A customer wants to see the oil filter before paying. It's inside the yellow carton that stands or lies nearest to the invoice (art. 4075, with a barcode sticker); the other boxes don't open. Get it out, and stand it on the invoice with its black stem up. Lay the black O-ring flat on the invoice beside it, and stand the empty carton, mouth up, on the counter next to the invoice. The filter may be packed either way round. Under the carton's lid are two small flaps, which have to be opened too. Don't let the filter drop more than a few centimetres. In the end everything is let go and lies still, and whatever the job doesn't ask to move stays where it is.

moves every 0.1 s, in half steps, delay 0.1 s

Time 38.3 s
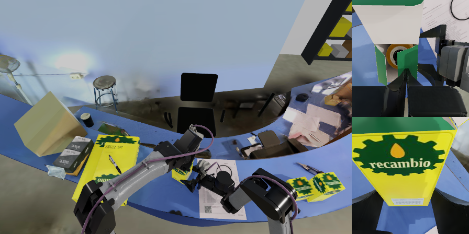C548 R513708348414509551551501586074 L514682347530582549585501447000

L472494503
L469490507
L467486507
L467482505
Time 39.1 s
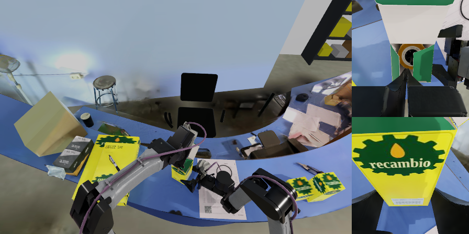C548 R513708348414509551551501586074 L508682351529582549585501448000

L458486514504504496500
L459492512504504496500
L463500506502504496500
L467508505
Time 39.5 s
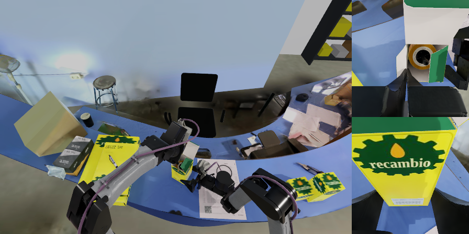C548 R513708348414509551551501586074 L503681354530582549585500448000

L487488493
L506466481
L527452471
L543444474506502497500
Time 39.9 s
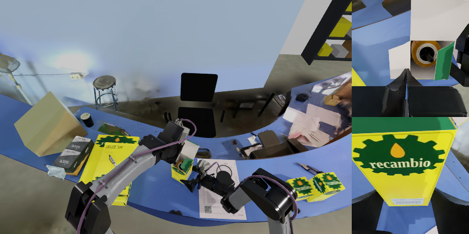C548 R513708348414508551551501586074 L501680353529583547585500447000

L536458480507500495500
L519492488504496496500
L505518492502494498500
L501520494
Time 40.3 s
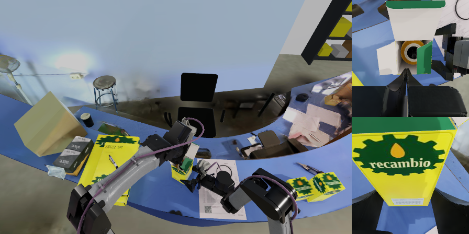C548 R513708348414508551551501586074 L507675351532581549584500446000

L497530490
L497528492
L497528492
L495522489
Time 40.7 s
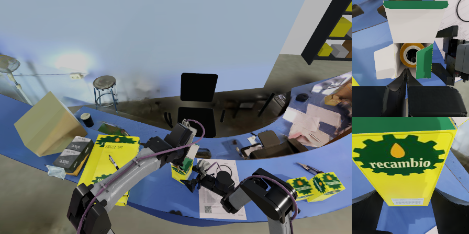C548 R513708348414508551551501586074 L508678351531581550585500447000

L495520489
L497522490
L497524490
L495524489
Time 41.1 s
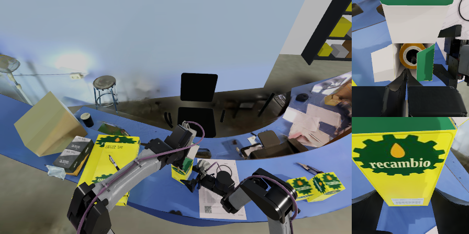C548 R513708348414508551551501586074 L508681351531581550585500447000

L495518489
L495512491
L497506492
L497506492
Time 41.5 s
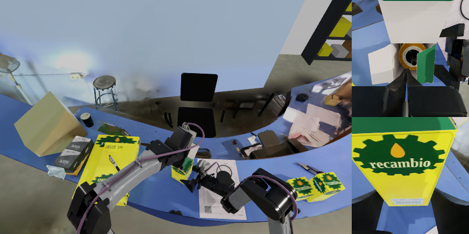C548 R513708348414508551551501586074 L508682351531581550585500447000

L497506492
L495506491
L495506491
L497506492
L497506492
L497506492
L497506492
L495506491
L495504491
L497496494
L498492496
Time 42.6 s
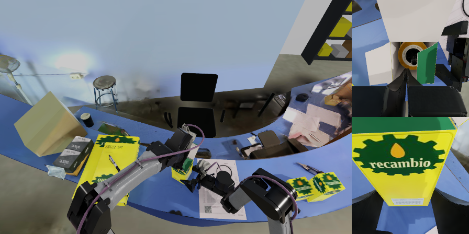C548 R513708348414508551551501586074 L507684350530582549585500447000

L498492498
L498492498
L498492496
L498492496
L498492498
L498492498
L498492498
L505486492
L511482489
L515478488
L517472488
L519468492
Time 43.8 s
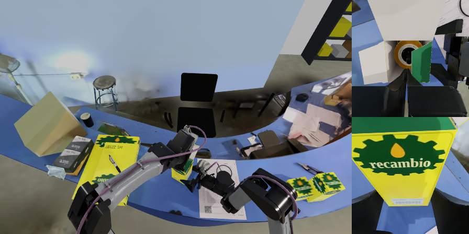C548 R513708348414508551551501586074 L509684348530582549585501447000

L525464491
L529468489
L530474487
L532480487
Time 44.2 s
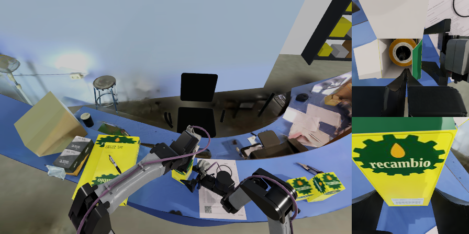C548 R513708348414508551551501586074 L513681346531581549585501447000

L533486487
L533496487
L535506488
L531514489
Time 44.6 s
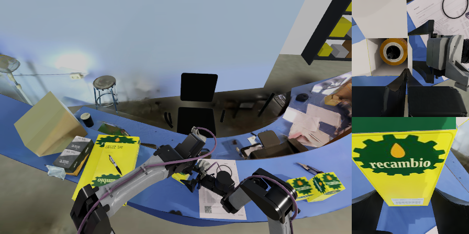C548 R513708348414508551551501586074 L517679343532580550584500446000

L529516491
L508492505
L490472519
L475456530
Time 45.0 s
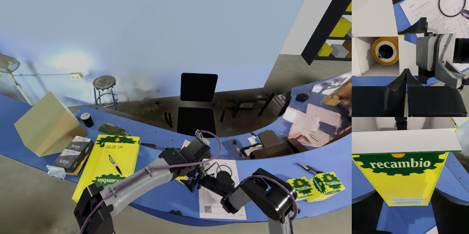C548 R513708348414508551551501586074 L519680341531581550585501447000

L466450537
L462458538
L468466533
L475472526500506498500
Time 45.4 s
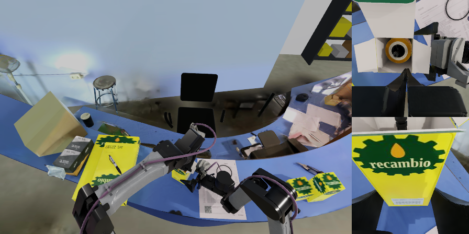C548 R513708348414508551551501586074 L514675345529582550586501449000

L482474520500506498500
L492478521502506498500
L500484520502506496500
L504492521
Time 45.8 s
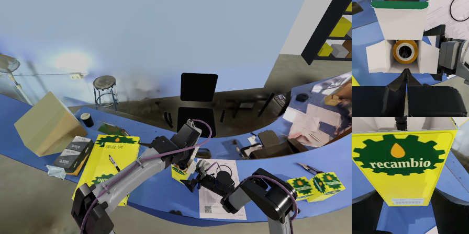C548 R513708348414508551551501586074 L512673348529582550586501448000

L506498523
L507500527
L507502525
L506500521
